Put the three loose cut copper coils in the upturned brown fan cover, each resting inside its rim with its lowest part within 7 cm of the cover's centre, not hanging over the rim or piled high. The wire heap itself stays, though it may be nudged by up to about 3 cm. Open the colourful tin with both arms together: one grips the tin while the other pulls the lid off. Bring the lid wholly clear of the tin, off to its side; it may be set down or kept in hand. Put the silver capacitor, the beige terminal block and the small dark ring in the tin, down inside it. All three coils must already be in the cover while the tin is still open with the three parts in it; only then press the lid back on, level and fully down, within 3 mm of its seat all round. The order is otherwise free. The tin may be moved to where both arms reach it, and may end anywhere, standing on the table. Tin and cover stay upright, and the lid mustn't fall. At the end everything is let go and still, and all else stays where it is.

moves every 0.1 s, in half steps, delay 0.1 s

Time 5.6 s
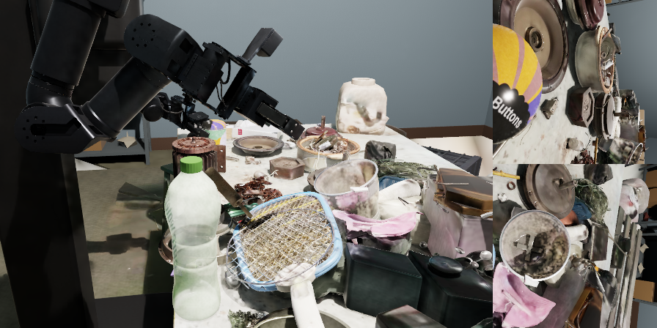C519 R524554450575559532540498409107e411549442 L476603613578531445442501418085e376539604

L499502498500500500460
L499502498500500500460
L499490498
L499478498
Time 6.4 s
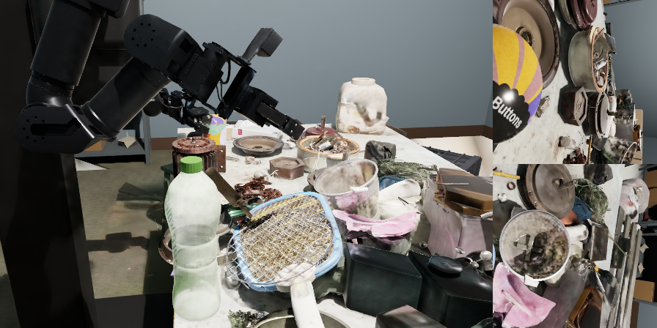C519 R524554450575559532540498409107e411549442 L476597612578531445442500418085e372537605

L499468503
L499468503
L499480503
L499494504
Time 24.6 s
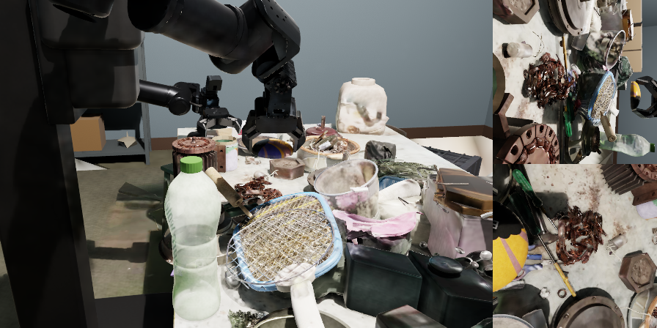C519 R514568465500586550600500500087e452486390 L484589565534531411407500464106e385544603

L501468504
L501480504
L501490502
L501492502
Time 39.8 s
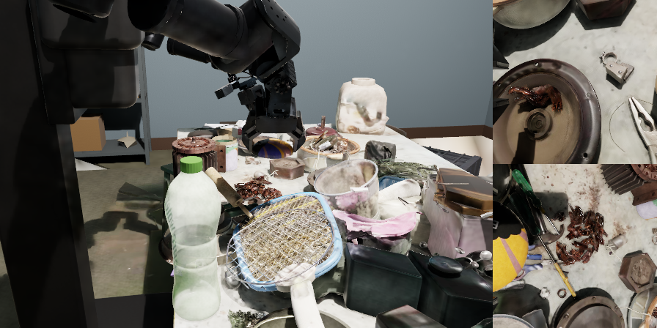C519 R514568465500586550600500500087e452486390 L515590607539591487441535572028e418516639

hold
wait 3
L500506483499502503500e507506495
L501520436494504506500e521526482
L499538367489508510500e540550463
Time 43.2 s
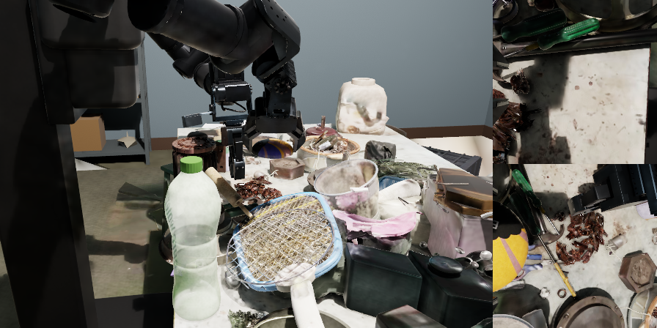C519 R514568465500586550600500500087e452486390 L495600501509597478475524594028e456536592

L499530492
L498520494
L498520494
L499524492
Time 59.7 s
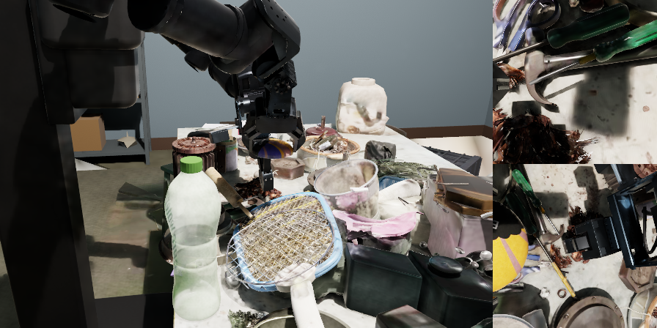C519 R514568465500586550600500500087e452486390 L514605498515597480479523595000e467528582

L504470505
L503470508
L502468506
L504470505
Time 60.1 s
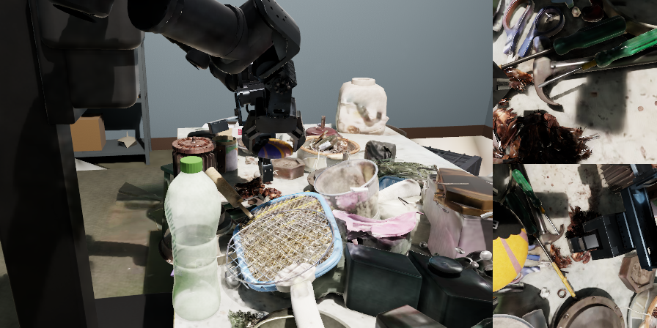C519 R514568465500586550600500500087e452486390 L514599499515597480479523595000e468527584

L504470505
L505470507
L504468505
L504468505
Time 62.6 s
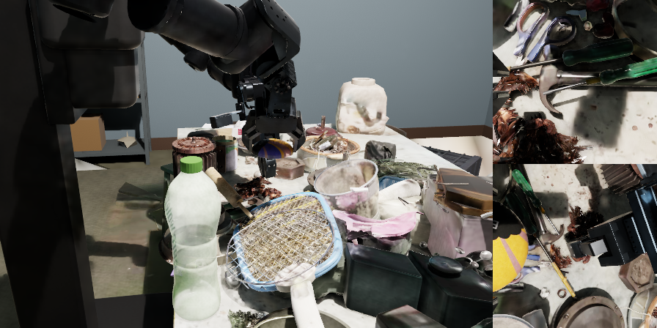C519 R514568465500586550600500500087e452486390 L515597498515597479465525590017e466529584

L495520491497490503500
L495518491497492503500
L497516491497494503500
L497512492e502498493
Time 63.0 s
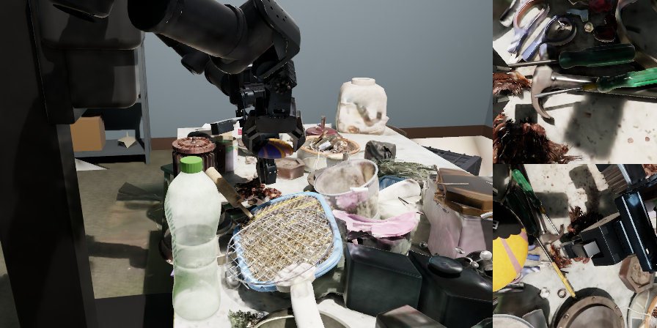C519 R514568465500586550600500500087e452486390 L514601497514596478458526587021e464531583

L497510492498496501512e502498495
L498512494500496500512
L495512493499496503508
L493512492499496503500
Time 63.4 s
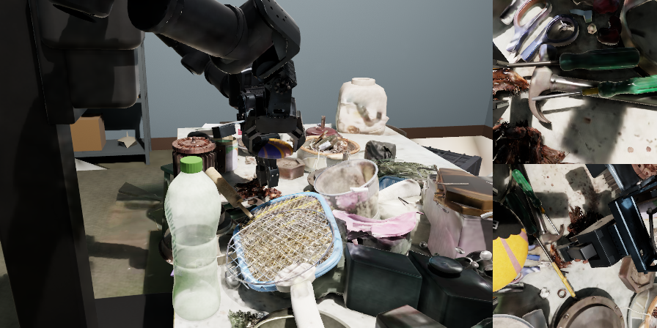C519 R514568465500586550600500500087e452486390 L515603497514596477454527585032e464531582

L494510494499496503500
L495508493
L497508492498496501500
L497506492
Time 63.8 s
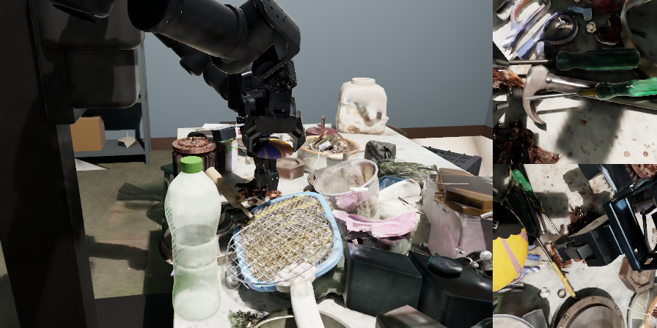C519 R514568465500586550600500500087e452486390 L515605496513596477451527583032e464532581

L495506493498498501500
L498508494498498501500
L497508492498496501500
L495506493
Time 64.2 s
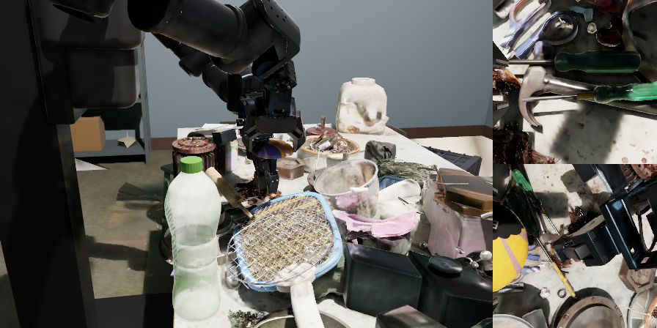C519 R514568465500586550600500500087e452486390 L514606496513596477449527582032e463532580

L495506493499498503500e505496496
L498508494499496503500e505496496
L501508496
L496504495
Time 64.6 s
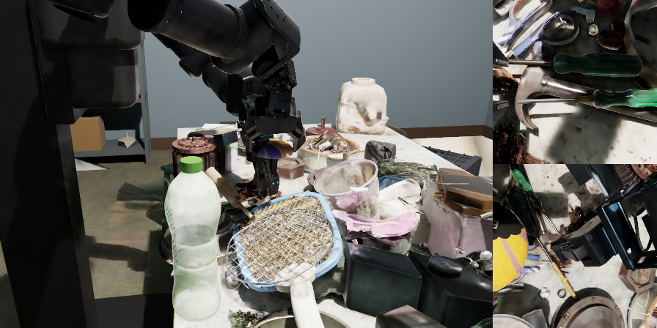C519 R514568465500586550600500500087e452486390 L515608496513596476446527580032e463532579

L494502496
L494502496
L494502496
L496502495
L496500495
hold
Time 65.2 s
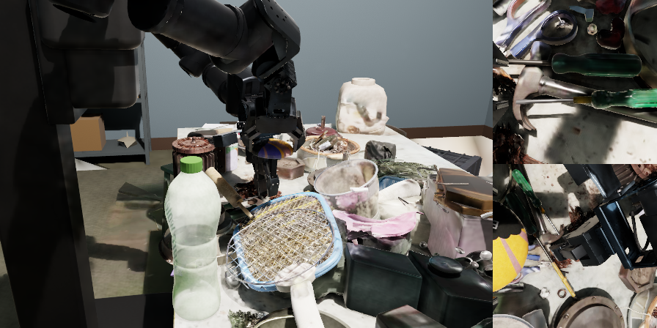C519 R514568465500586550600500500087e452486390 L514608495513596476446527580032e463532579

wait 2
L499508498
L501512496500504500500
L501514496
L501512497499504498500
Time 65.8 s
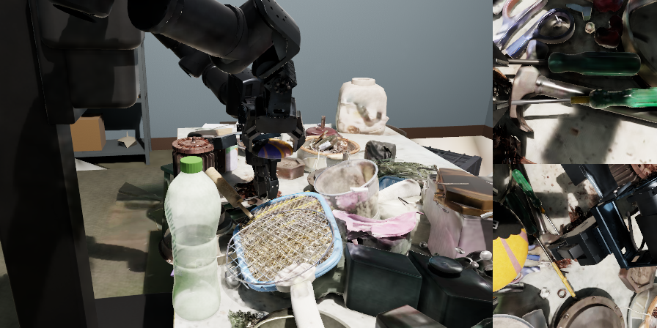C519 R514568465500586550600500500087e452486390 L514610494513596476447527581032e463532578

L501508497
L500508500
L500512500
L501512502
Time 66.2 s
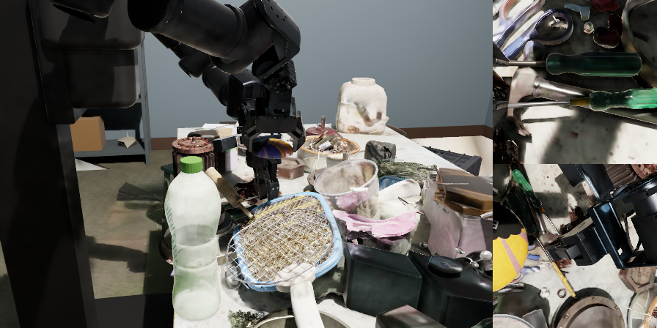C519 R514568465500586550600500500087e452486390 L515610493513596475449528581033e463532577

L498514505
L496518508
L493518511
L492518513
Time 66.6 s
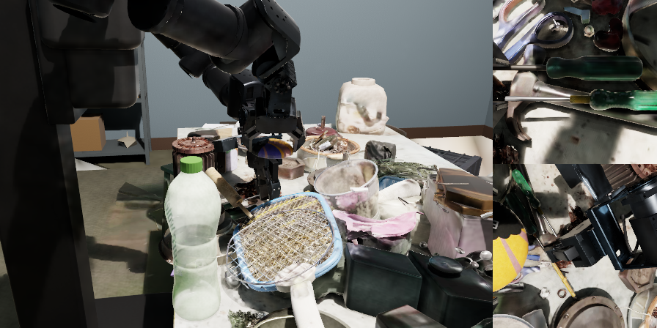C519 R514568465500586550600500500087e452486390 L515611493514596474449529581034e464532576

L491518516
L490518519
L490518520
L489518523
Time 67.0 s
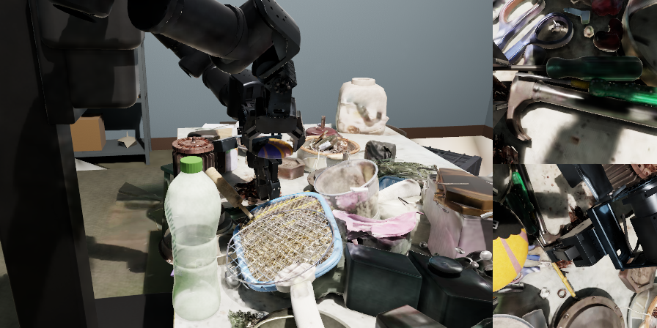C519 R514568465500586550600500500087e452486390 L515610493514595473450530581033e463532577

L492520524505500502500
L492520524505500502500
L490520527506500504500
L491520529506500504500
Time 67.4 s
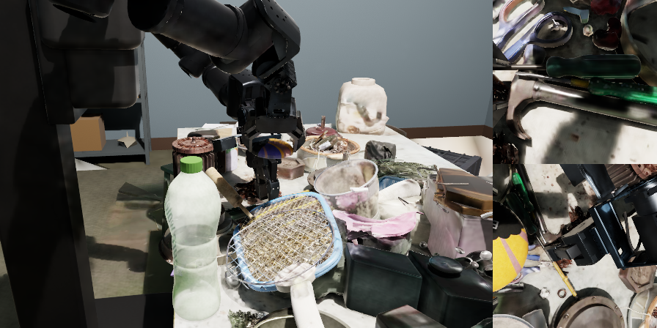C519 R514568465500586550600500500087e452486390 L515610493514595473450531581033e463532578

L493520528505498502500
L494520525505498502500
L494520524505498502500
L494520524507498502500
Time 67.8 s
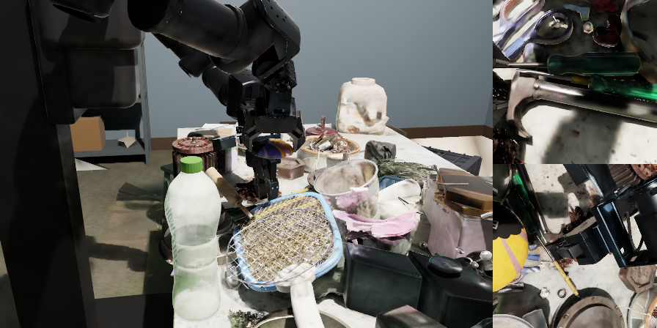C519 R514568465500586550600500500087e452486390 L514610494514595472450531581032e463533579

L493520522507498502500
L495520521506500504500
L495520521506500504500
L495520521505498502500
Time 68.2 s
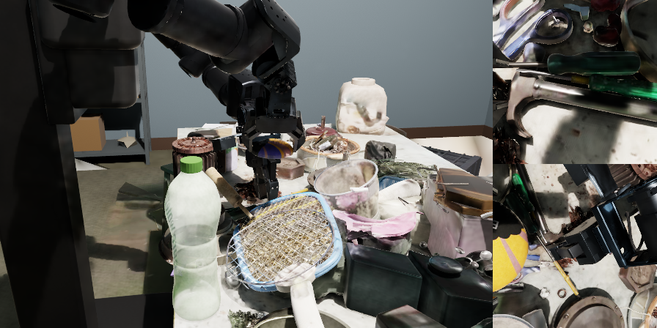C519 R514568465500586550600500500087e452486390 L514610494514595473450531581032e463533579

L495520521505498502500
L495520521505498502500
L495520521505498502500
L495520521505498502500
L495520521505498502500
L495520521505498502500
L496512512505498502500
L499504503505498502500
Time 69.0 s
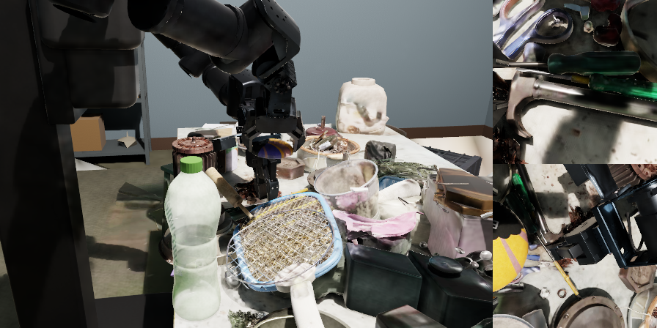C519 R514568465500586550600500500087e452486390 L514610494514595473450530581032e463532579

L499502503505498502500
L499498503
L497494503
L499490503
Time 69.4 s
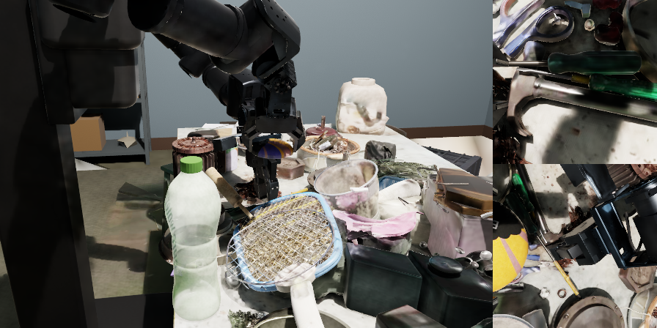C519 R514568465500586550600500500087e452486390 L514610494513596475449528581032e463532578

L501482504
L504472505
L504466505
L506470504
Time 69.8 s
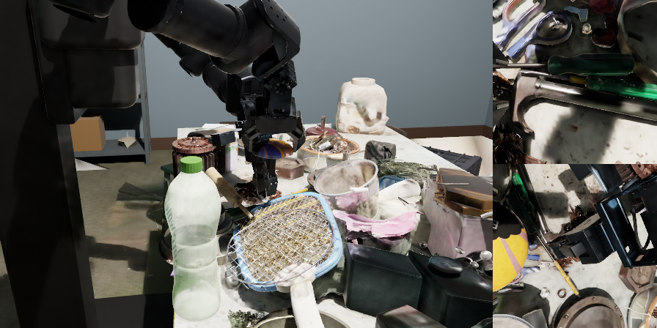C519 R514568465500586550600500500087e452486390 L513607495513596476449527582032e464532579

L505482502
L505492502
L503498503
L503498503
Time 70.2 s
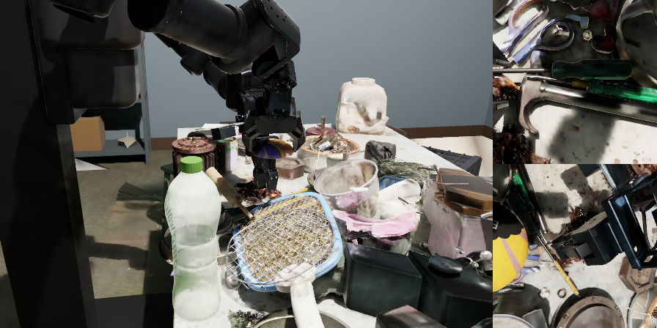C519 R514568465500586550600500500087e452486390 L514604495513596475449528582032e464531581

L503498503
L503498503
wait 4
L501502504498486505500
L503502509493472511500
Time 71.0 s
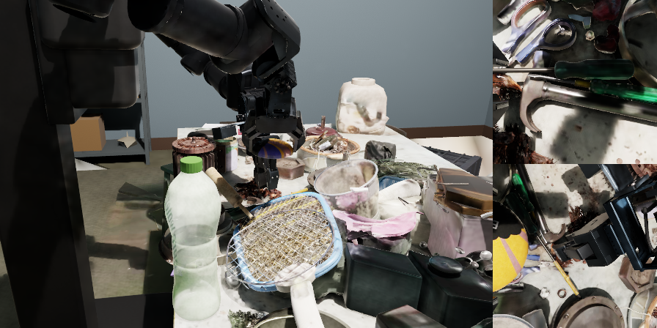C519 R514568465500586550600500500087e452486390 L514603495513596475447528580032e464532581

L502504512492466513500
L503506514493466515500
L501504510491466516500
L503504509490464514500
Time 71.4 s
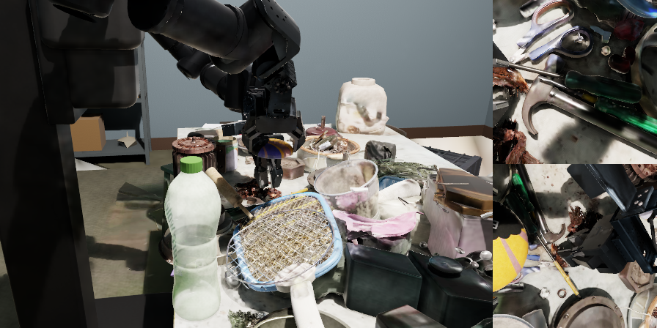C519 R514568465500586550600500500087e452486390 L516604498510596473427525564032e461534581

L501504510490464514506
L501504510490466514506
L503504509492466513506e493506498
L503504508492468513500e497502499
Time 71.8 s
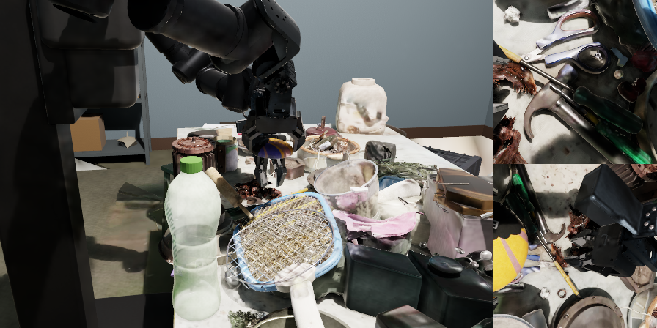C519 R514568465500586550600500500087e452486390 L517605501507595469411520541038e457537581

L503500503496482506500
L503500503496482506500
L501502504494476508500
L501502504493478509500
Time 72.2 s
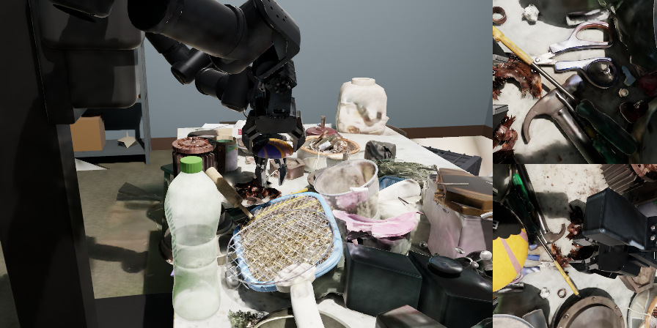C519 R514568465500586550600500500087e452486390 L518605503507594468404515524040e457538580

L500500500494480508500
L503500503494480506500e502498499
L502502499494482506500e504496501
L505502509498486505500
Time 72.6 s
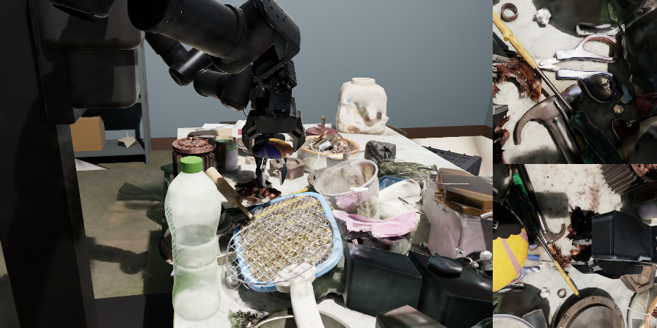C519 R514568465500586550600500500087e452486390 L518605504506593464401510509040e456539579

L504502505498486505506
L503502503496484506506
L501502502496482506500
L501502504496482508500
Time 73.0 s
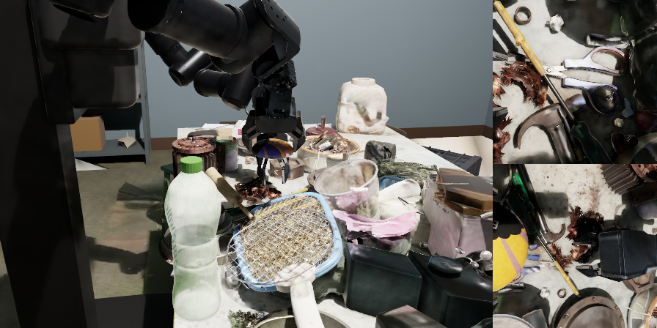C519 R514568465500586550600500500087e452486390 L519605506506593463400506498044e455539579

L499500498498490505500e507494502
L503502501497490503500e508494504
L505502509499486503500
L503502508496482506500
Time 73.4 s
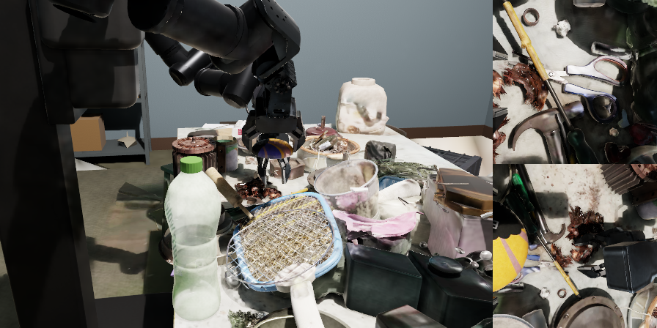C519 R514568465500586550600500500087e452486390 L519605506507592461401502488045e456539579

L501502504496482508500
L500502500498490505500
Le506496504
Le506494506
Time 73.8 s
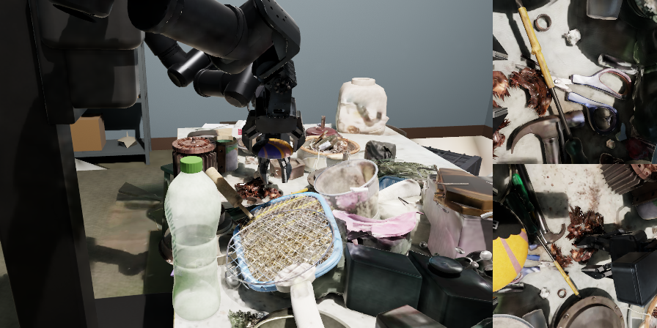C519 R514568465500586550600500500087e452486390 L519606507506591460402497479045e455540578

L503500503
hold
hold
hold
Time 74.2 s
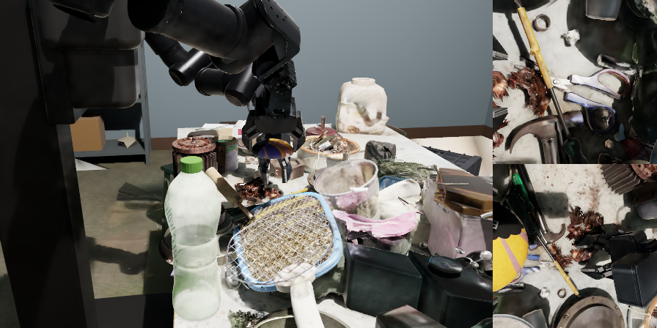C519 R514568465500586550600500500087e452486390 L520606507507591460402498479045e456539578

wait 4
L500512494
L500522489
L499526485
L499528485
L498518488
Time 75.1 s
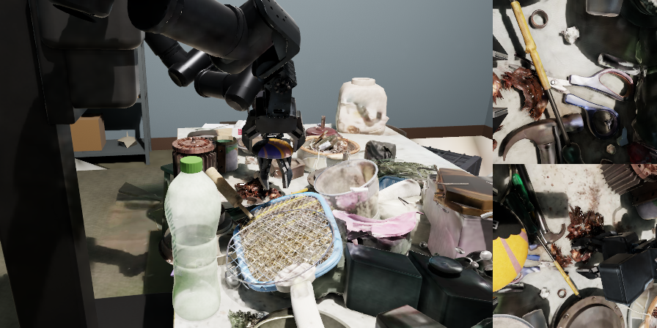C519 R514568465500586550600500500087e452486390 L520610506507591460402498479045e456539576

L497516491e508494499
L499520492e511492500
L504514499
L504512499
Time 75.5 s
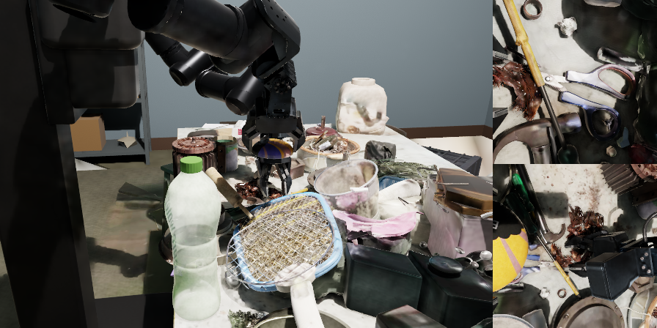C519 R514568465500586550600500500087e452486390 L520613504506591460402497479045e457538575

L502514495
L499512504504502499500
L494506513508504499500
L495504510506502500500e514488510
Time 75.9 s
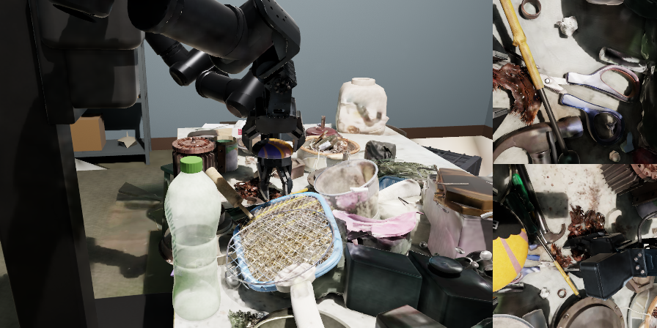C519 R514568465500586550600500500087e452486390 L520615504507592461402499480045e457538574

L498502511506502500500e519486510
L502500518508504499500
L500500513506502500500
L501502502
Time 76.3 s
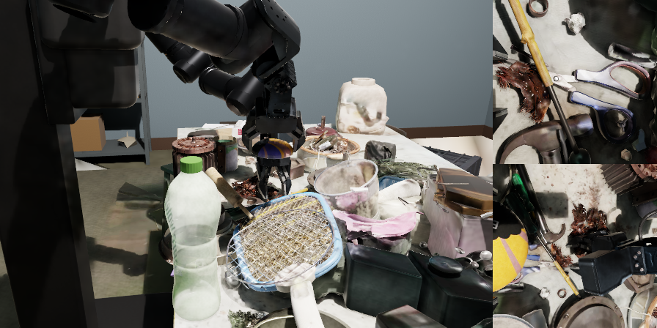C519 R514568465500586550600500500087e452486390 L520615506506594465402500481045e460536575

L502500493502502499500
L501500491
L503498490
L501500491500502500500e512488498
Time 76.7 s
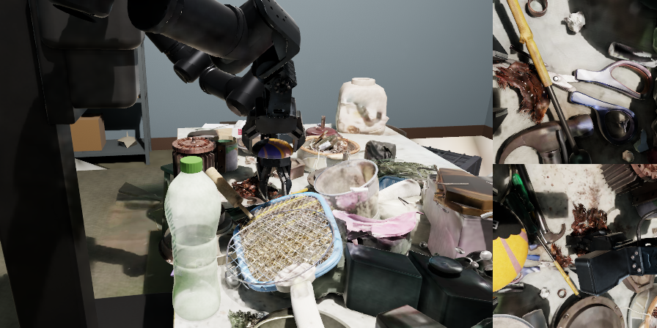C519 R514568465500586550600500500087e452486390 L520616505506594467402500482045e460535574

L503498490e515488499
L507498495
L506498494500502500495
L504498494500502500495
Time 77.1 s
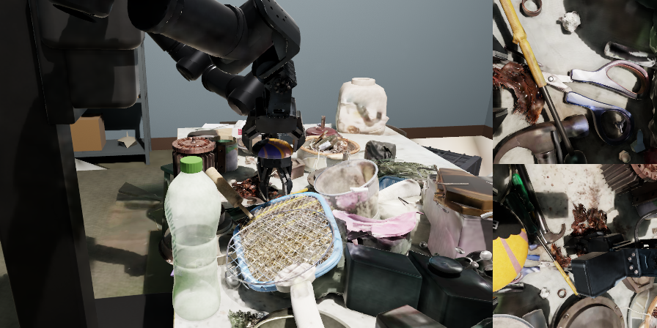C519 R514568465500586550600500500087e452486390 L520616504505594466402499482045e463533574

L512496498
L507498495
L513496500503502497494
L513496500501502497494e522474503
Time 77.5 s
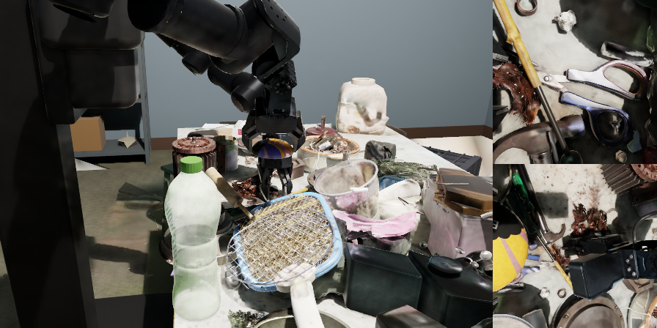C519 R514568465500586550600500500087e452486390 L520616503505594466402499482041e467529574

L512496498502502499494
L512496498501502497495
L509496497
L507496495
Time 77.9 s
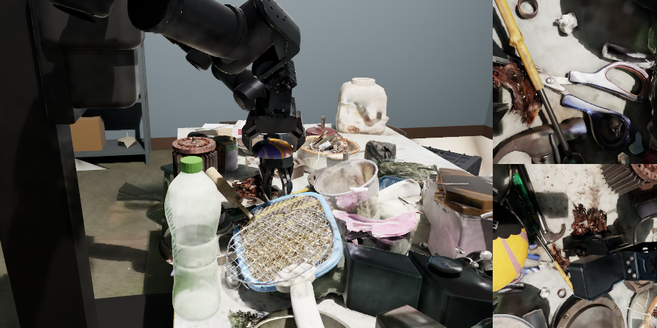C519 R514568465500586550600500500087e452486390 L521616503505594467401499483036e469526574

L507496495
L504496494
L504496494
L504496494
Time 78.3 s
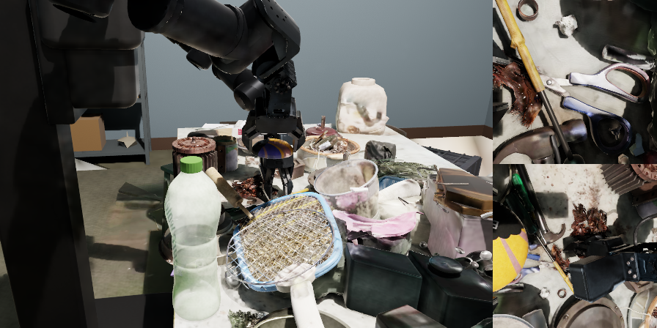C519 R514568465500586550600500500087e452486390 L522616504506594467401500483036e469526574

L504496494
L504496494
L504498494
L502498495
L502498495
L501498496
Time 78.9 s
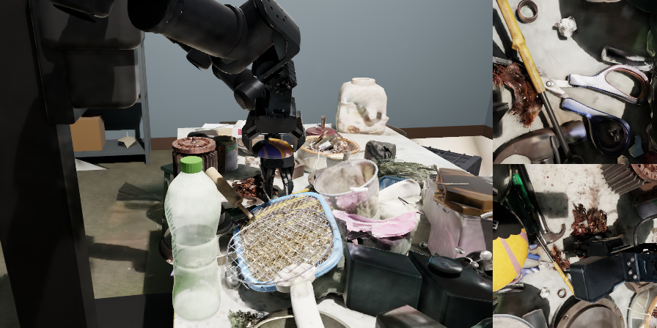C519 R514568465500586550600500500087e452486390 L522615503506594467401500483035e469526575

L501498496
L501498496
L501498496
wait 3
L504498499496500499500
L508498499493500498500
L508500499494500500495
L506502500496498501495
L501504504
